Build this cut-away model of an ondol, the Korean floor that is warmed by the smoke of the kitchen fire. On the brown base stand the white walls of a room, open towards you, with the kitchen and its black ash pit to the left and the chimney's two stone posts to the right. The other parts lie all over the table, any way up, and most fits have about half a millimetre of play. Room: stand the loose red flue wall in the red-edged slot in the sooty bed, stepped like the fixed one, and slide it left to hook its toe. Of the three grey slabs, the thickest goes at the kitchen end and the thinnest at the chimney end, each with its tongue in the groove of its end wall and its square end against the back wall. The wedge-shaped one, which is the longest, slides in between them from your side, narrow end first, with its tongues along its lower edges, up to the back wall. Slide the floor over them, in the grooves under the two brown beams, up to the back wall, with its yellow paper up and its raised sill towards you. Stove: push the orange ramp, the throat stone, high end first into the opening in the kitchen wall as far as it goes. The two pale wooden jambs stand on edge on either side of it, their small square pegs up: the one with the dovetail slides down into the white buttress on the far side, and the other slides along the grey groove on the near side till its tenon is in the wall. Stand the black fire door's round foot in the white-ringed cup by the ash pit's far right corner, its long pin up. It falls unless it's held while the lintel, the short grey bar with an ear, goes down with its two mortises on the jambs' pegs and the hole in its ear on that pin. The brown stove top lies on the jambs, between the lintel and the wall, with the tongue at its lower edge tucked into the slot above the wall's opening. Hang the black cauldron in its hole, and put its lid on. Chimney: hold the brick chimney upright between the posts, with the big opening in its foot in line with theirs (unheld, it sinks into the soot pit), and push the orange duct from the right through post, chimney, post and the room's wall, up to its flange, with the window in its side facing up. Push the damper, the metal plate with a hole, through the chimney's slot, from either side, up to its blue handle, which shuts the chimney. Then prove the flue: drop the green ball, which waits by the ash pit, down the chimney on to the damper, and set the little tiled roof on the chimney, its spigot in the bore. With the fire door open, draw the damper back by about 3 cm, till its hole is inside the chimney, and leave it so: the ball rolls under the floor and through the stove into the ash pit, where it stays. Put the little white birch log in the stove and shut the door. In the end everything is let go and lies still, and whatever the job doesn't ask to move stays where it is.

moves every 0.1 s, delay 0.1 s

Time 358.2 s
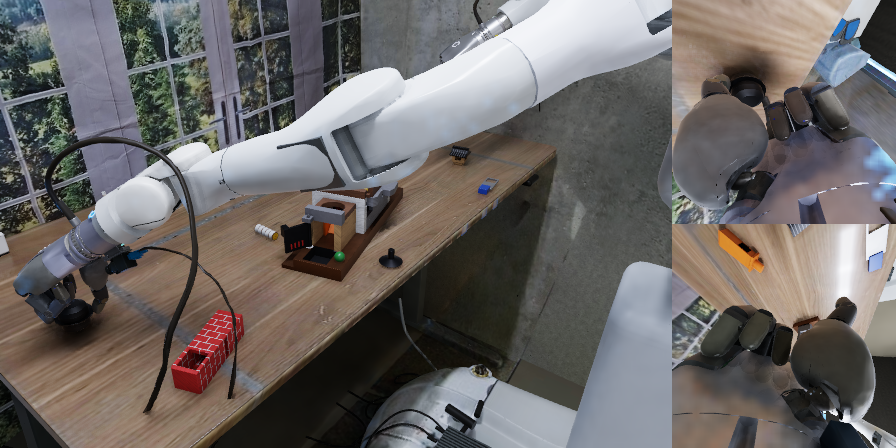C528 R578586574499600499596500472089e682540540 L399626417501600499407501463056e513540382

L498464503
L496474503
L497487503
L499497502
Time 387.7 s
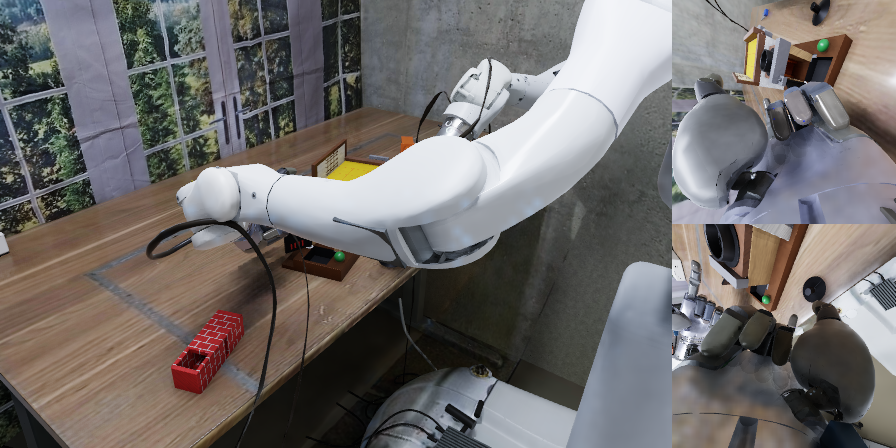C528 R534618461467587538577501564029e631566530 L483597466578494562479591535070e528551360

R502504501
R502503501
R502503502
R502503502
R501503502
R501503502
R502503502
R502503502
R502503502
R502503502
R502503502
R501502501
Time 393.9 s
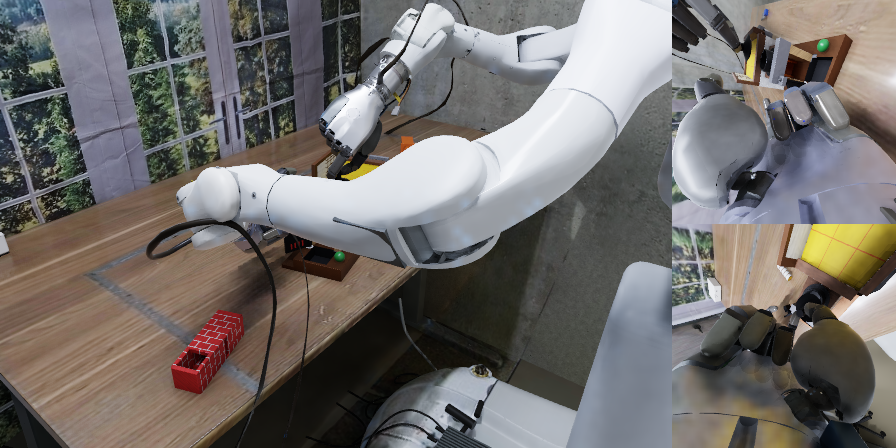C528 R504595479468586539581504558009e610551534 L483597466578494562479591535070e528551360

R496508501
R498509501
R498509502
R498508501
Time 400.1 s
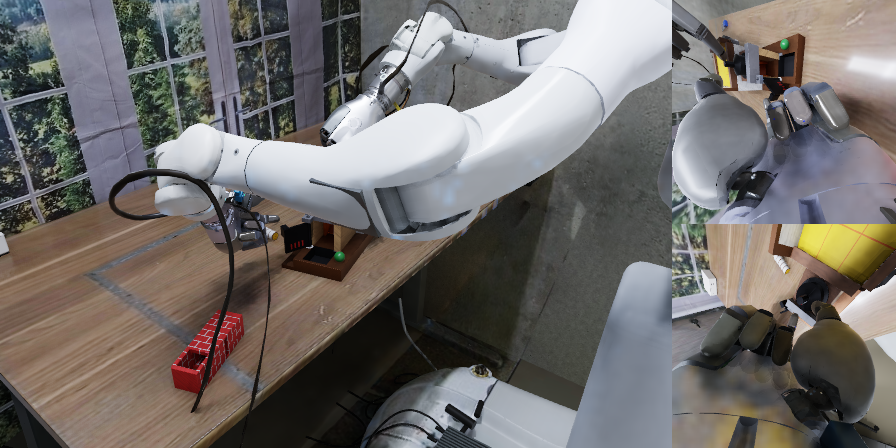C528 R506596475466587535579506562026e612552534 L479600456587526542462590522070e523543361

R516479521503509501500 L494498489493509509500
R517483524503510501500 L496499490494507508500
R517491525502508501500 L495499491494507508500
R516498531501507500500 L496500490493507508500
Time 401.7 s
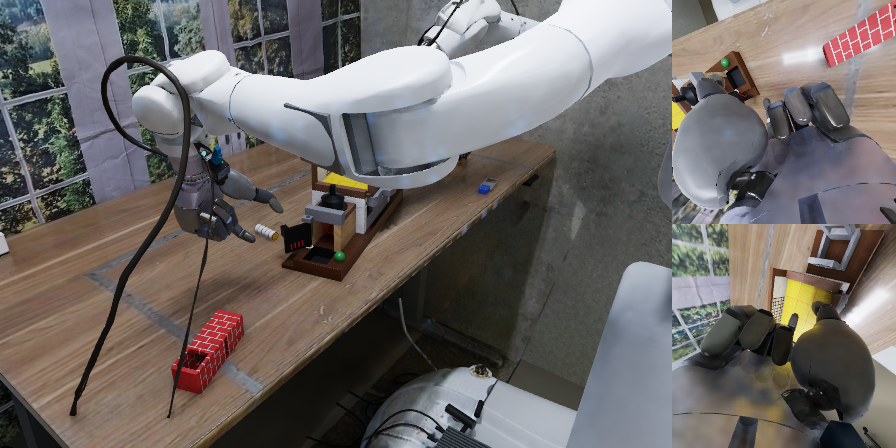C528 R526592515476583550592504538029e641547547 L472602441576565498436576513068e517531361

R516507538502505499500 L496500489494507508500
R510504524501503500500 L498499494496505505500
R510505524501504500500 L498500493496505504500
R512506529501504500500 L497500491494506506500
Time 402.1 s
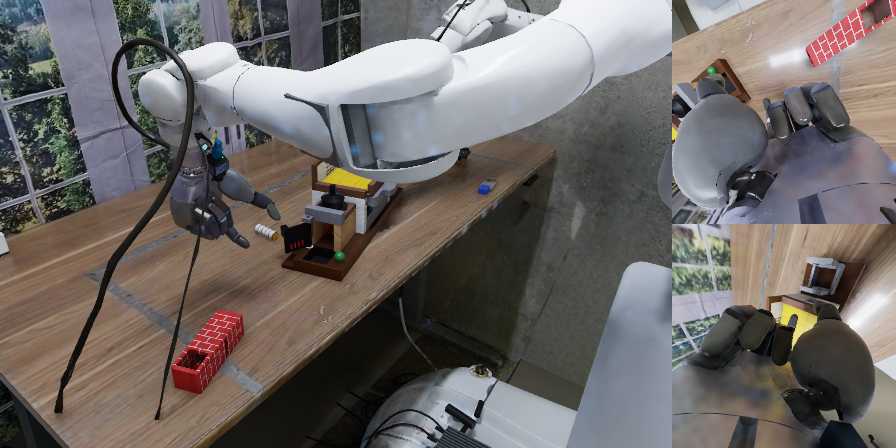C528 R530593525479582553594503534030e648544548 L471602437570571488431571513068e517529360

R515507538502505500500 L496500489493507508500e499489497
R510505526501504500500 L498499494496505505500e499490497
R510506525501504499500 L497500493496504505495
R512507529501504500500 L495501490494506507495
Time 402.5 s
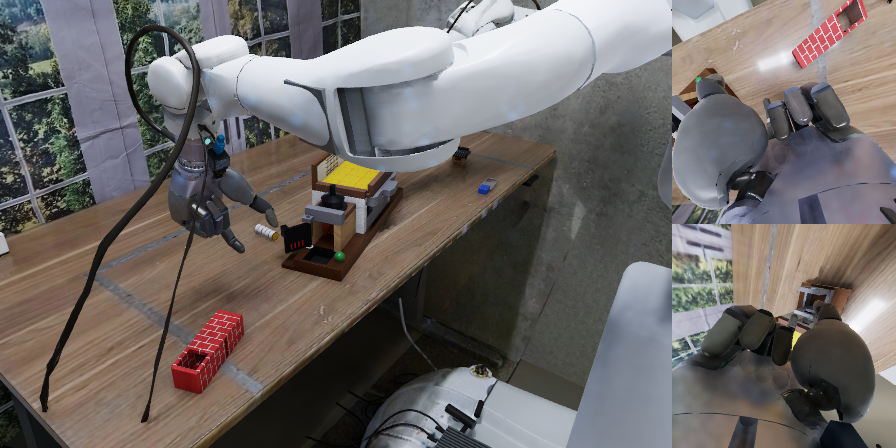C528 R534595536481582555596503529030e655541549 L470603433562575478426566513064e517527359

R515508538502505500500 L495500489493507509500
R511506525501503499500 L498499494496504505500
R510506525501503499500 L499500494496504505500
R512506530501504500500 L497501490494505507500
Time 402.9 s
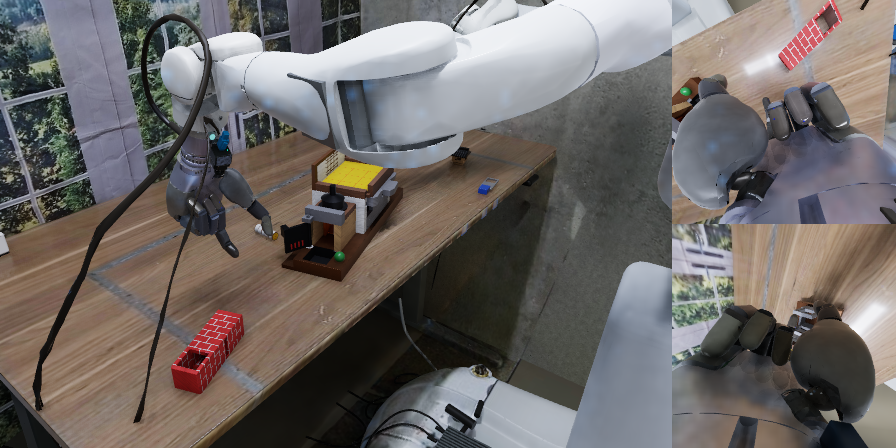C528 R538597546483581556597502526030e660538549 L468603430553578468421559514062e517526358

R515508539502506500500 L497501489493506508500
R510506525501504500500 L498501493495504505500
R511506524501503499505 L499501493495504505500
R512507530501504500505e509501497 L497501490494505507500
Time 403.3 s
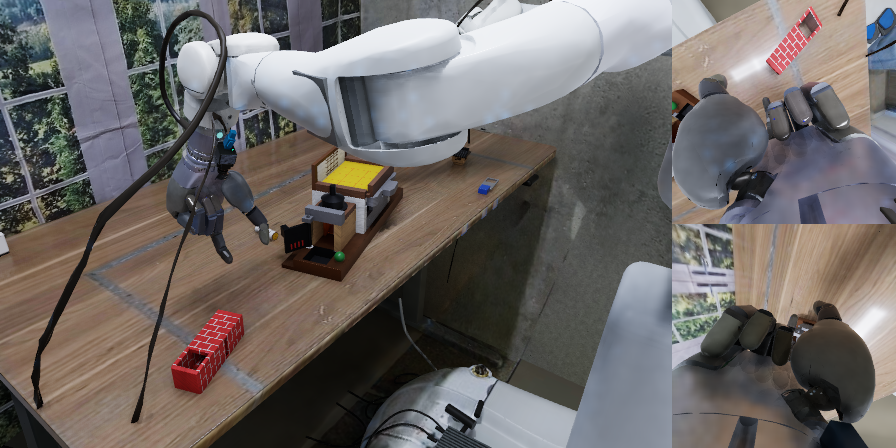C528 R543599557486580558598502521033e664535549 L466604426543580458416553515062e518525357

R515509539502505500500e510501497 L497501489493506508500
R511507523501504500500 L499502493496504504500
R511507523501504499500 L500503494496504504500
R512507530501504499500 L497503490494505507500
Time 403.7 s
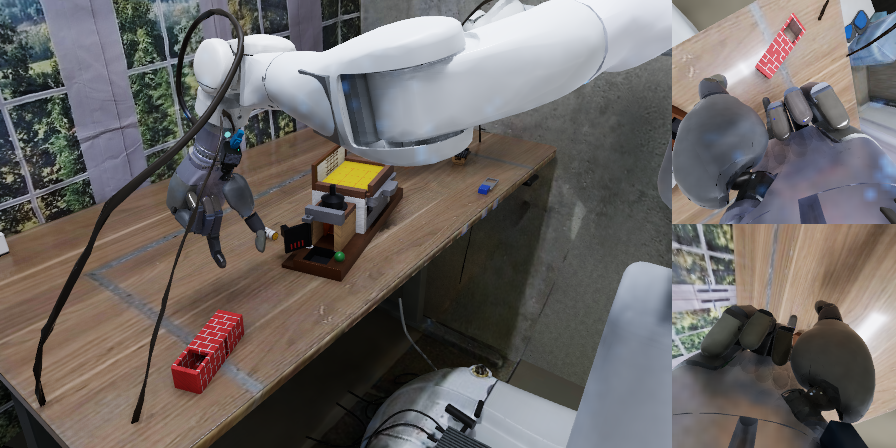C528 R547602567489579560599502516035e666535548 L465604423533580450413546517062e519525356

R515509538502505499500 L498504489493506508500
R511506525501503500500e504505497 L501503492495504505500
R511507524501504500500e504508496 L501504493495503505495
R511509528501505500500 L498504490493504507495
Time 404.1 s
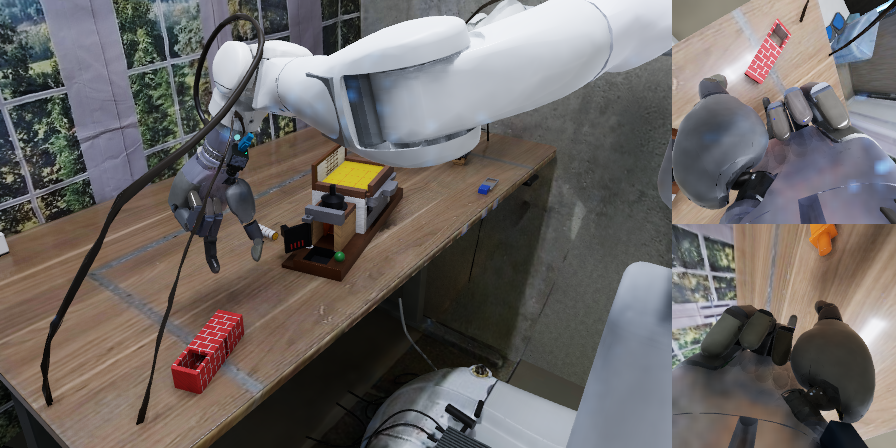C528 R551604578492578562599501511035e668535548 L463604420521579442409538519060e519525355

R514512535502506500500 L499506489493505508500
R509508522501503500500 L501505493496503504500
R510509523501504500500 L501505493495503504500
R511511529501505500500 L498504491494504508500
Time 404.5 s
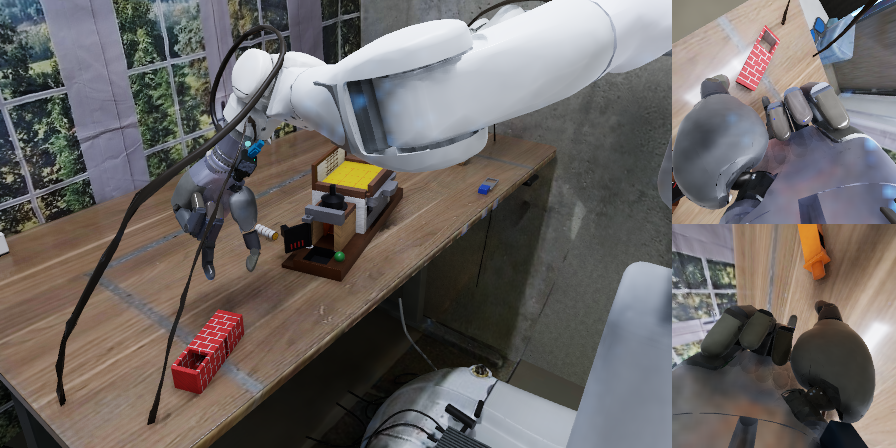C528 R554607589495577564600502506035e668537547 L461606416511575435407531521058e520526354

R514514535502507499500e498510497 L500507490493505508500
R509510521501504500500e498511497 L503506493495503504500
R506515516501505500500 L502506493495503505500
R506521520501507500500 L499506493494504508500
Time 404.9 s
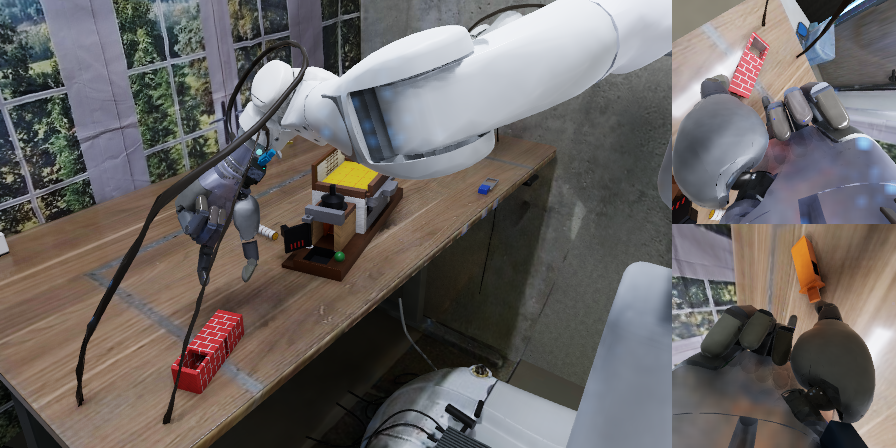C528 R558612599500575566600501499035e667540546 L460607413499570429405522524058e521527353

R506524520501507500500 L502508492494504506500
R505519515501505500500 L503508494496503504500e500501500
R502509507 L500509493494503508500
R500502503 L498510491493504511500
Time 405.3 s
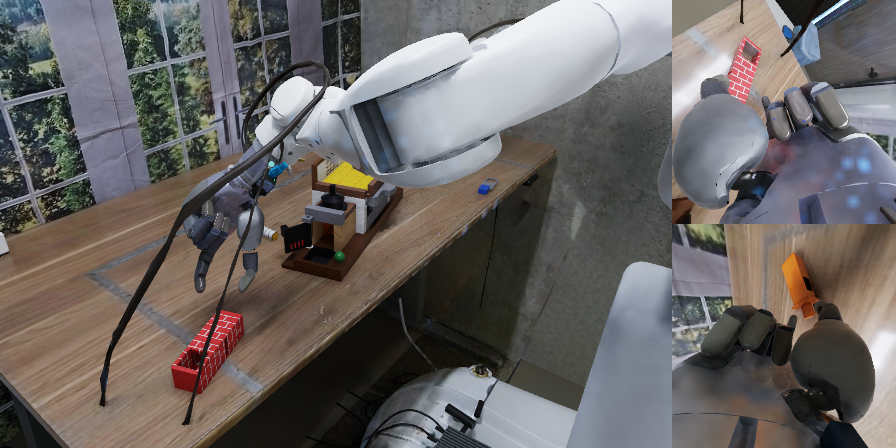C528 R560619604505574567600501492035e666543545 L458609410488563424404513526058e522529353

L503512494494504507500
L505513494495503504500
L502510497496502505500
L502511496496501505500
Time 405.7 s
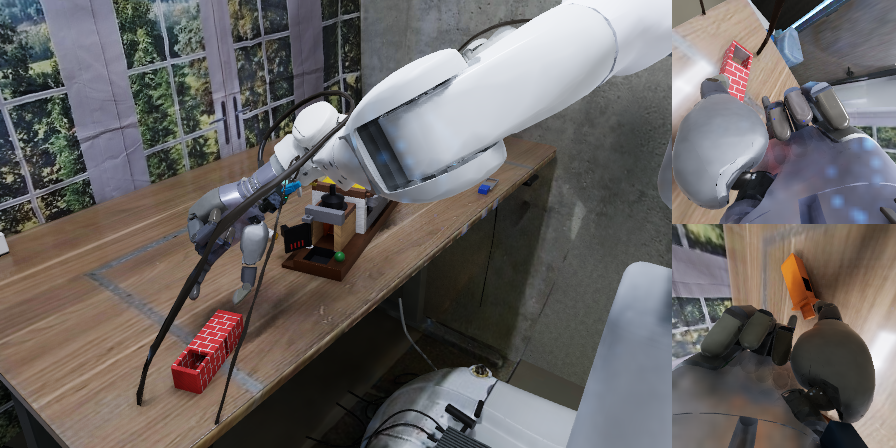C528 R560619605505574567600501492035e666543545 L458612408478556420405505530058e522532353

L502511496497501504500
L502511496497501504500
L501509496497501504500
L502507498
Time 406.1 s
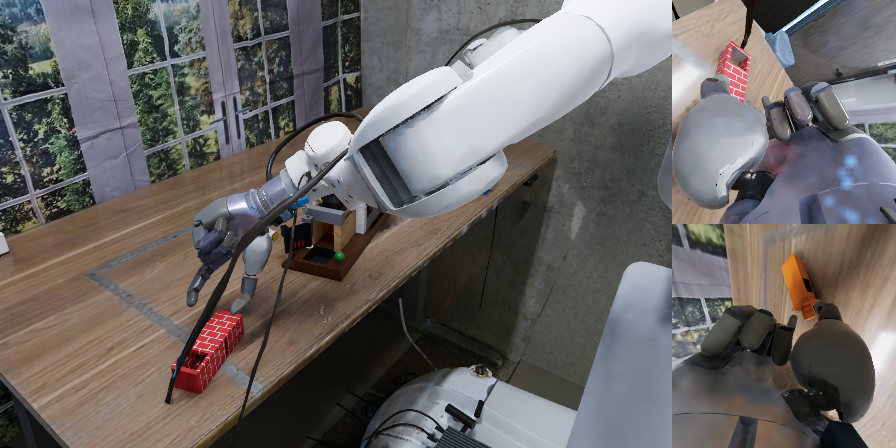C528 R560619605505574567600501492035e666543545 L458615407473551418405499532058e523535354

L502504498
hold
hold
L501511498
L501522497500501500500
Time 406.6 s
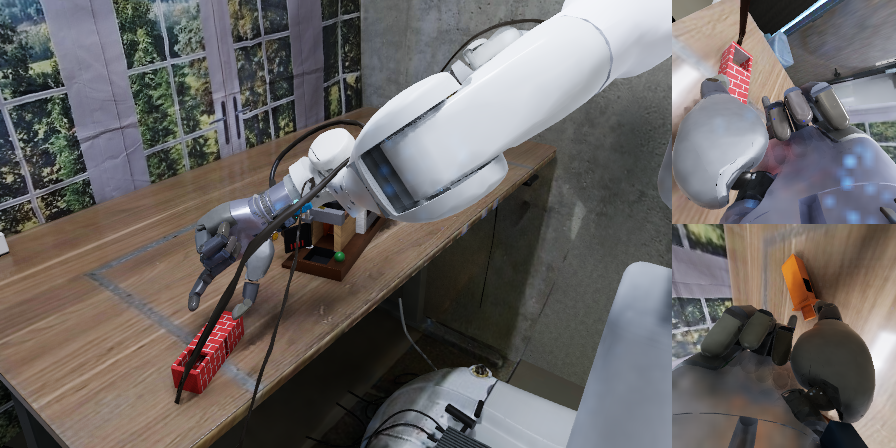C528 R560619605505574567600501492035e666543545 L458616406472551418405499532058e523537354

L501525494
L501521492
L499514491
L499511491
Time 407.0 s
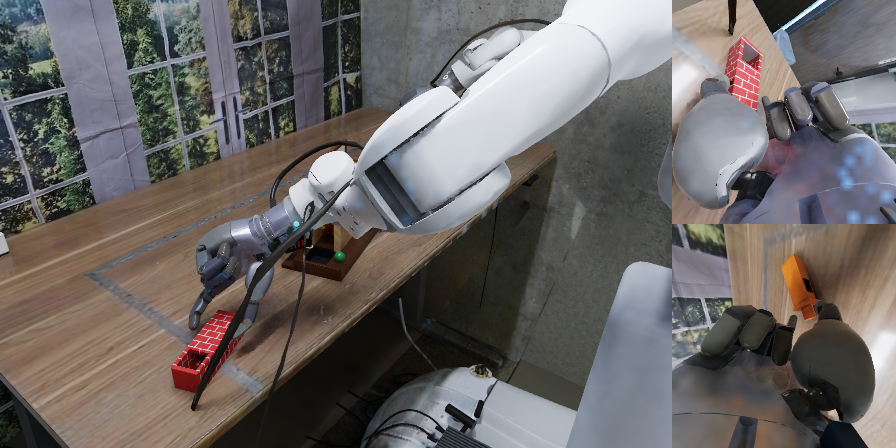C528 R560619605505574567600501492035e666543545 L458624404472551419405499533057e524539355

L498508490
L498507489
L499504493500500500468
L500502497500500500468
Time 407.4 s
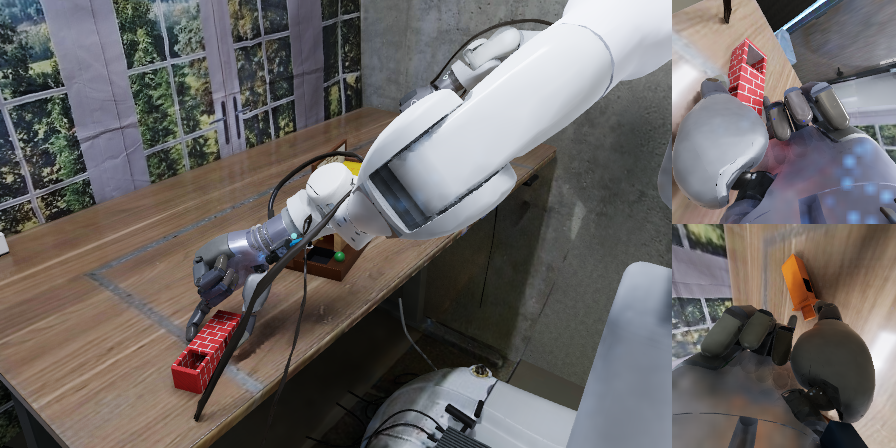C528 R560619605505574567600501492035e666543545 L457626401471551419406499533040e525539354

L500501498500500500487
L500501499500500499487
L500501499500500499487
L501498499
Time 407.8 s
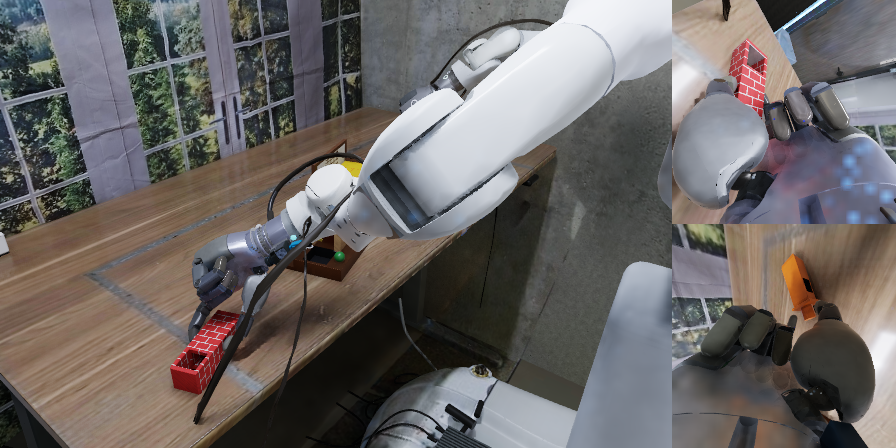C528 R560619605505574567600501492035e666543545 L457626401471551419406499533040e525539353

L501495500
L501487502
L500480504
L499471507
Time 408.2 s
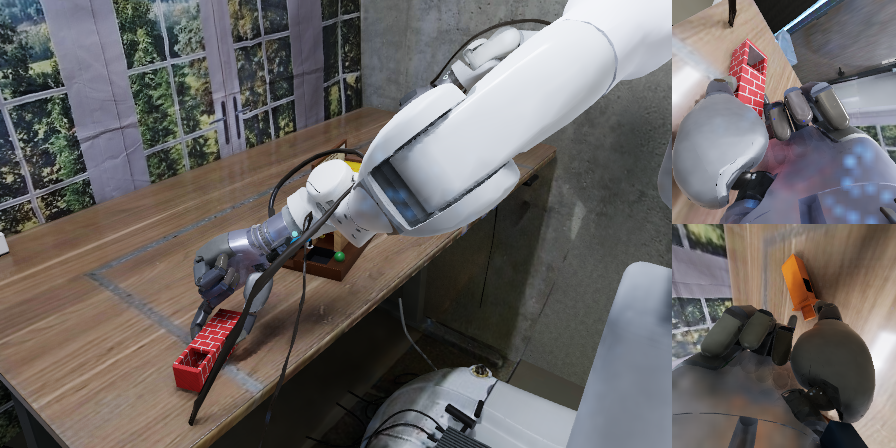C528 R560619605505574567600501492035e666543545 L458623400472551418406501533040e525537352

L499465508
L498475507
L497489505
L499498501
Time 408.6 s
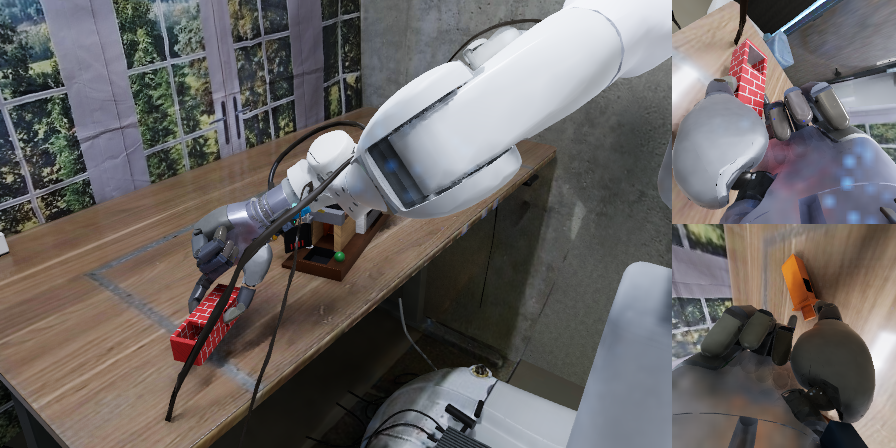C528 R560619605505574567600501492035e666543545 L458615402472551419406500533040e524533351

L499498501
L499498501
L499498501
L499498501
L499498501
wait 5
R500498500
R500496500501500500500
R500497500
hold
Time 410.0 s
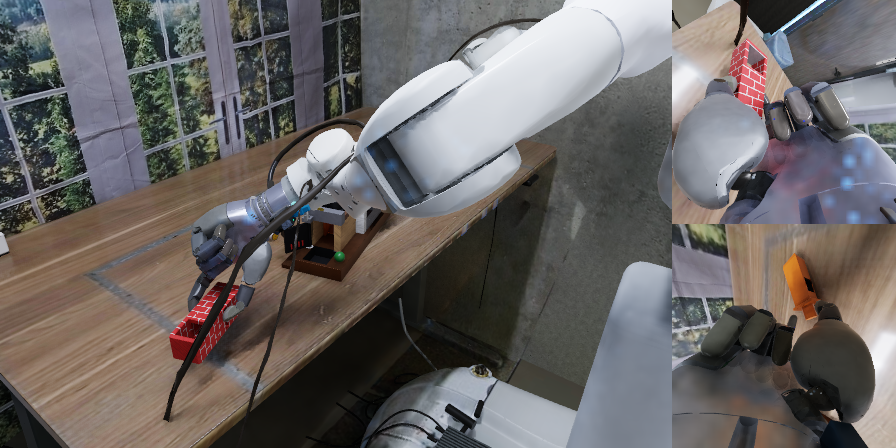C528 R559618605504574568600502492035e666543545 L458614403472551419406500533040e524533351

R502501500
R502500500
R502500500
R502500500
R502501500
R502501500
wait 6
R496509497
R492518494499499500500
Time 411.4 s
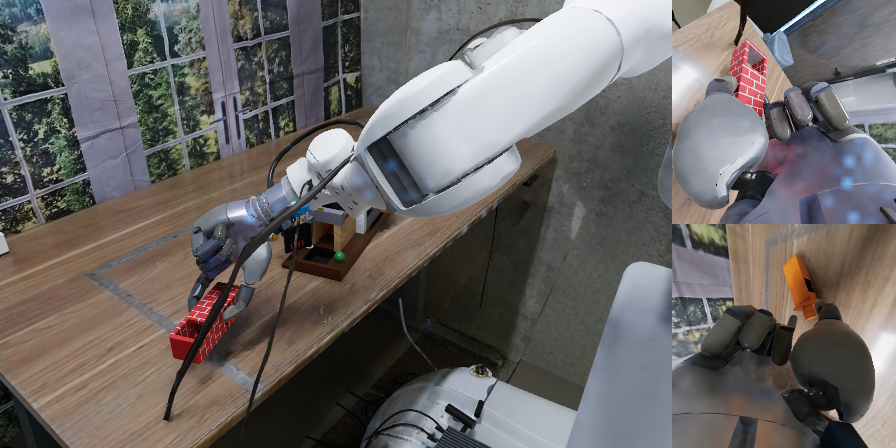C528 R559619605505573568600501491035e665544545 L458614403472551419406500533040e524533351

R491522493
R492519497499499499500
R495514503
R497511505
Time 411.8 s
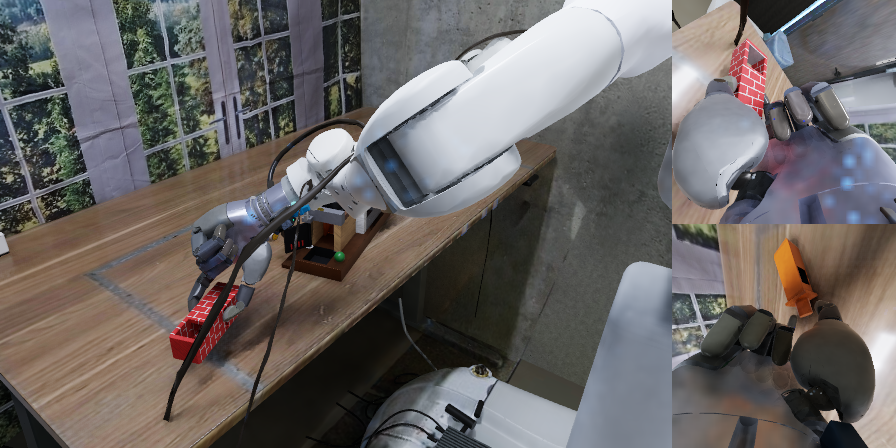C528 R557627604505574567600500493035e662547544 L458614403472551419406500533040e524533351

R499509506
R498507505
R498504503499499501472
R498501501499499501472
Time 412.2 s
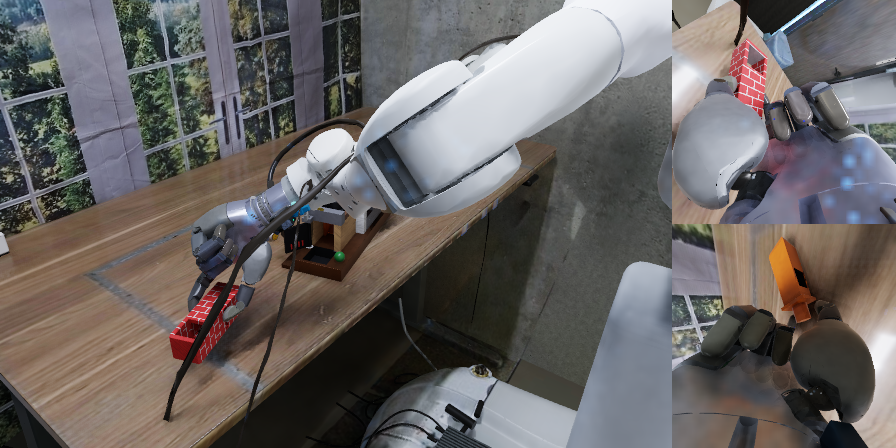C528 R557630606504574567600501493020e660548544 L458614403472551419406500533040e524533351

R499500501500500500491
R499500500500500500491
R499500499500500500491
R499497499
R499494498
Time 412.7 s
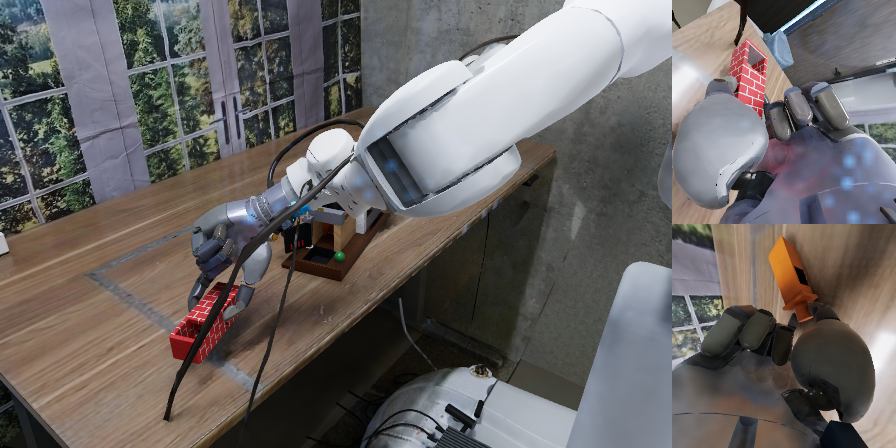C528 R557629606504575566600501493020e660548545 L458614403472551419406500533040e524533351

R499487498
R499482498
R499473497
R499467496
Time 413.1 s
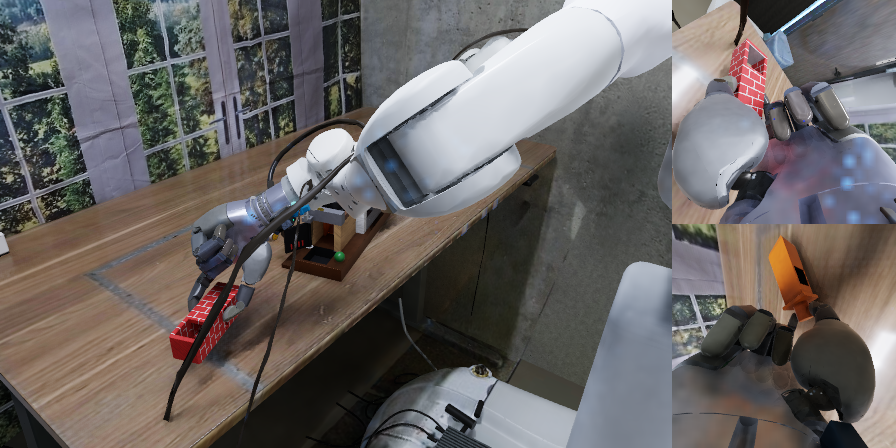C528 R557623605505575566600500492020e661546545 L458614403472551419406500533040e524533351

R499477498
R499491500
hold
hold
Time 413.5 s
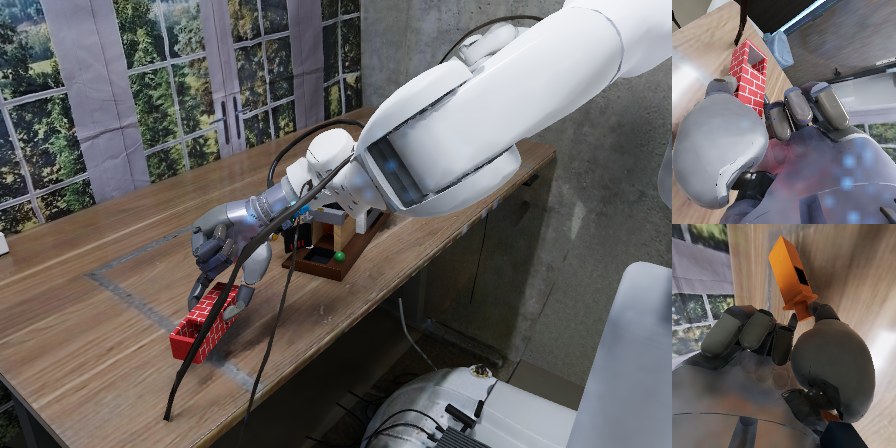C528 R557617604504575566600501493020e663542546 L458614403472551419406500533040e524532351

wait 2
R502477507 L505479509
R504454514 L509458517
R503440526500501503490 L511448531507504500490
R503441529498502506490 L513450537511507498490
R505452527493503511490 L516454539513508496490
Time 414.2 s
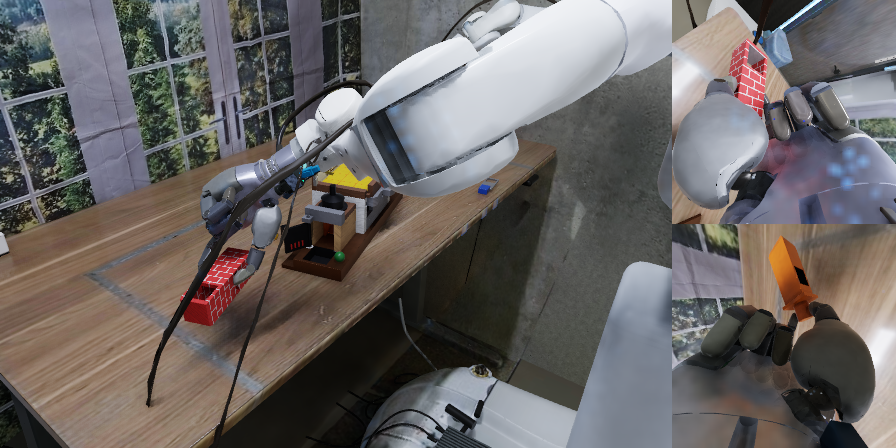C528 R559600610503577564600503493020e664536549 L464598411471557423407501536040e523527350

R505458525490504515490 L517456542514508496490
R507465524489506515490 L518459544515507496490
R508467523488506514490 L519462545515506496490
R506472520490505512490 L515468540513505497490
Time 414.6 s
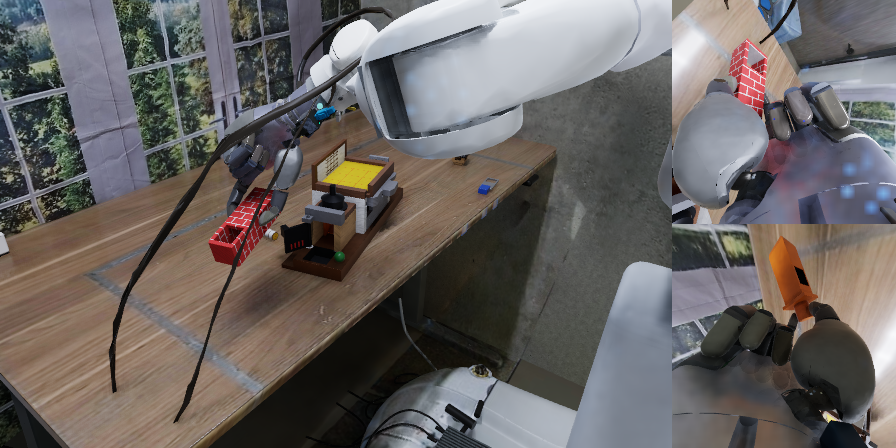C528 R561586617489586550597521485020e665532550 L472584428470573438411501545040e523520348

R504476517492505510490e494501501 L513475534511504498490
R502480513492504510490e493503501 L513479532510504497490
R500486508495503508490 L510486523507503498490
R501485509495503507490 L509486523507502499490e497506506
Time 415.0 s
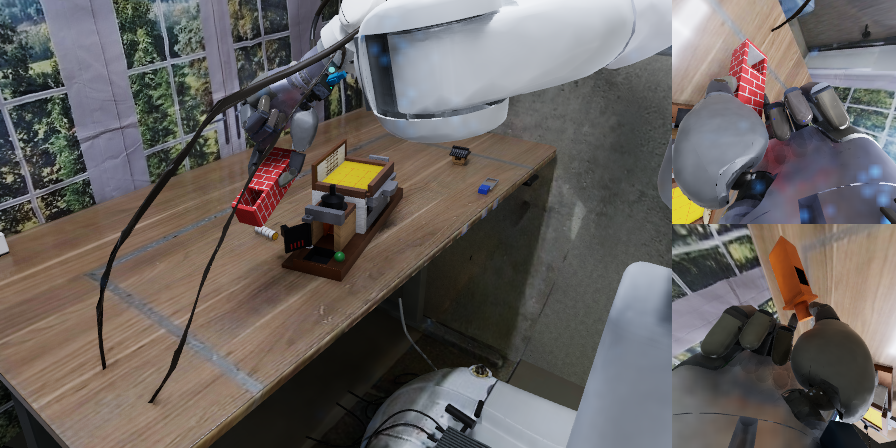C528 R563578623481588543592531477020e663531551 L477576439471581450413499549040e522518350

R501485508493504508490 L513487528509503497490
R502483511492505509490 L516487533510503496490
R501488508495503507490 L510491522507502497490
R500488507494503507490 L512491523507502497490
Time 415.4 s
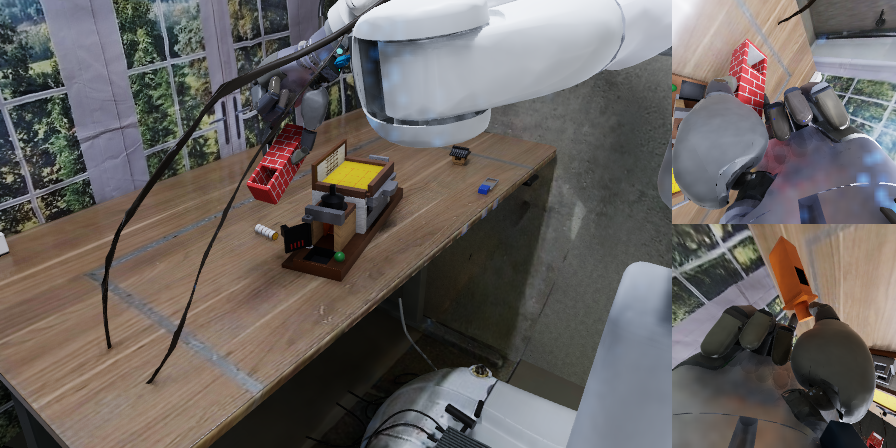C528 R564574626474590536588537470020e661530551 L482571449474588460414498551040e520520353

R499486507492503508490 L514489529509502496490
R501483510492505509490 L517488535510502496490
R500487507495504507490 L510491524507502498490
R501490506495503506490 L511493524507502497490
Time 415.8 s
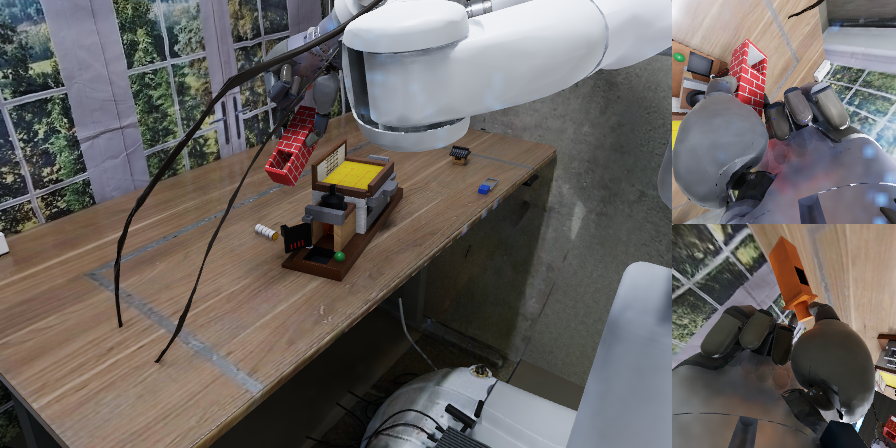C528 R564568629467590529582543462020e659530552 L488568459477593470415496553040e517522357

R501491507492504508490 L514493529509501496490
R500486508491505509490 L516492534511501495490
R499489506495503506490 L510495523507501497490
R500490505495504506490 L511497523507501497490
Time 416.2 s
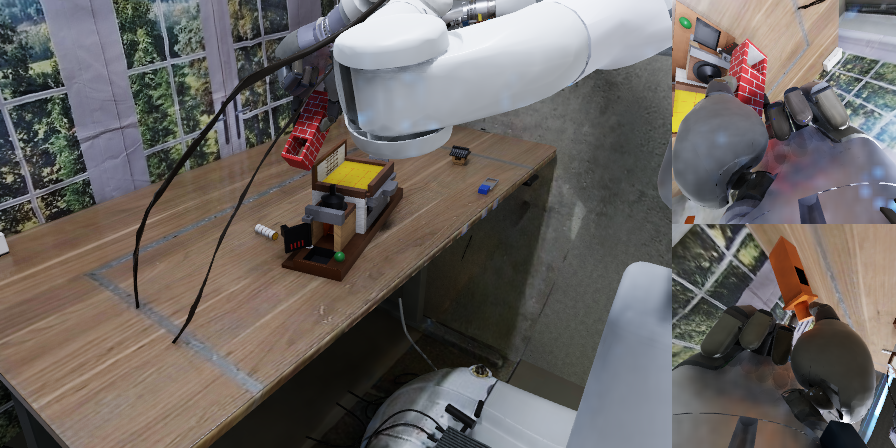C528 R565565631460589522576546453020e657530552 L493565470482597481416495554040e515526362

R500489505492505508490 L514497529509500495490
R502491507491505508490 L517498534510500494490
R501496505494503505490 L511500523507500496490
R499491505495504505490 L512502523507500496490e496504514
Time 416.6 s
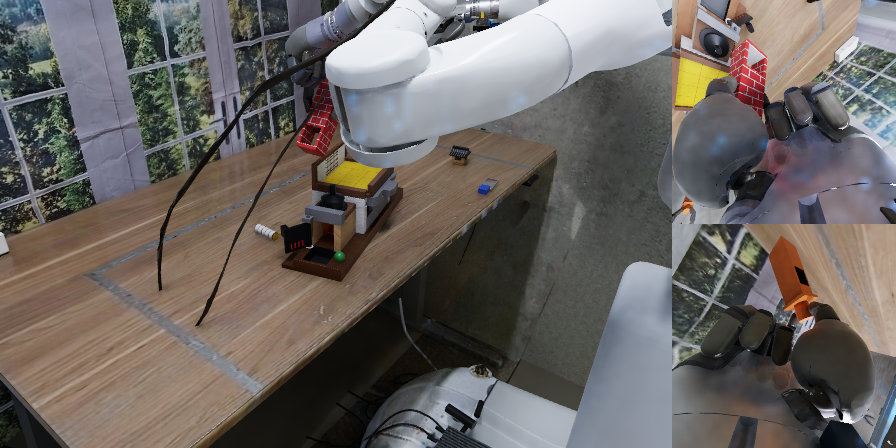C528 R566562633453587516569547445020e657531552 L498563480488599492415494553040e513530369

R499489504493505507490e506503498 L515503529509500495490e495506518
R501492505491506507490 L519503534509500495490
R504503504494504502490 L513503523506500496490
R502502503494504503490 L513504523506500495490
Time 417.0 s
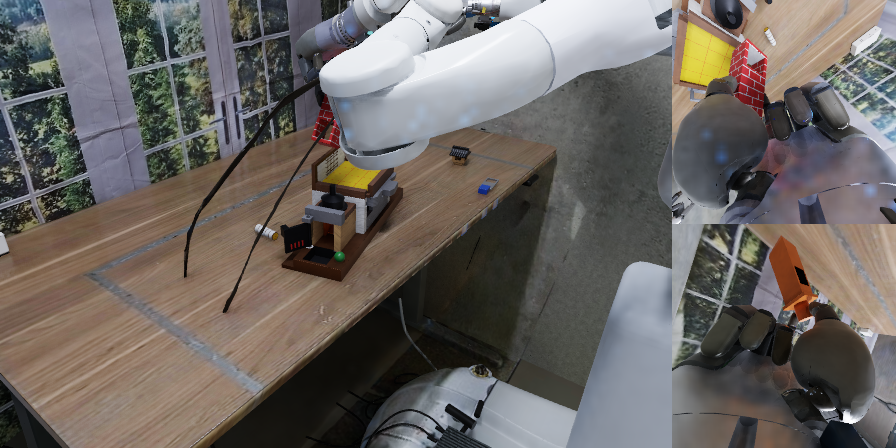C528 R566558635447584511561546436020e658532551 L504564491494600504415493552040e513534375

R500494503492505507490 L514506528508499494490
R501495503491505507490 L518508533510499494490
R501500502494503504490 L513508522506499496490
R501499502494504504490 L514511522506499495490
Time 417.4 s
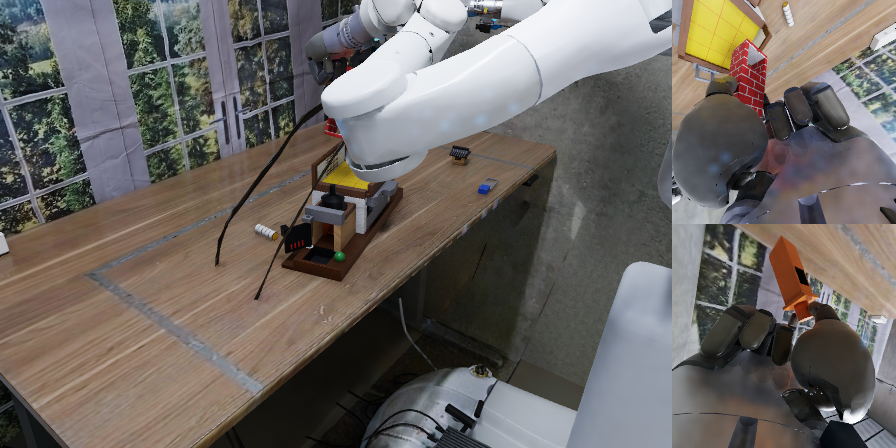C528 R566556636441580506553544428020e661536550 L509565501500599515414493550040e514541383

R500495503492506506490 L515511528508498494490
R501497502491506506490 L519514531509498492490
R501501500494503503490 L513511521506499495490
R500501500494503503490 L513514520506498495490e518529513
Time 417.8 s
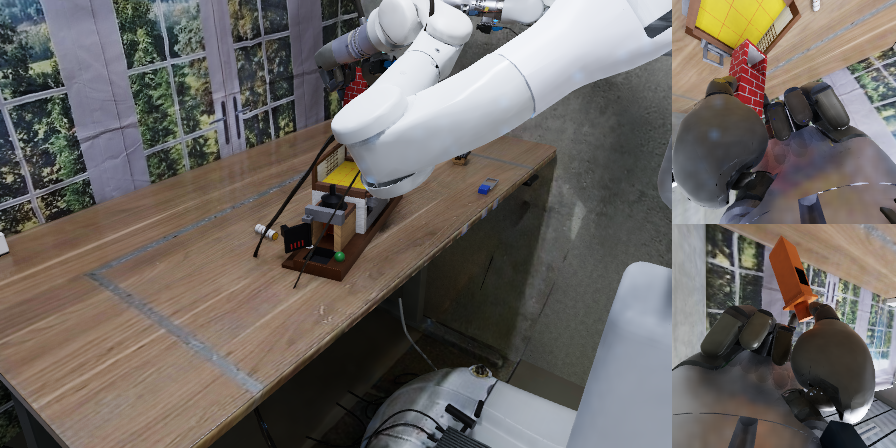C528 R566554637436576502545540420020e665539547 L515568511507596525412494548040e518550389

R500497501491505505490 L513515526508497494490e525536516
R500497501490506506490 L519521530509497491490
R500501500494504503490 L512516519506498494490
R500501499494504503490 L511518517505498494490
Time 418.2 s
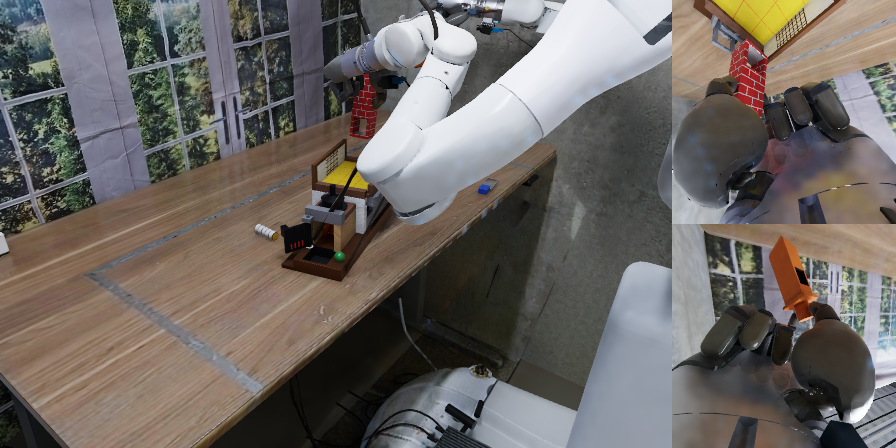C528 R566553638431572499537533413020e668542545 L520573521513592536410496544040e526561395

R500499499491505505490 L511521523507497494490
R500500499490506505490 L516527526507497492490
R500502499493504503490 L513522516504498494490e530524507
R500500498493504503490 L509524512502498497490e525519505
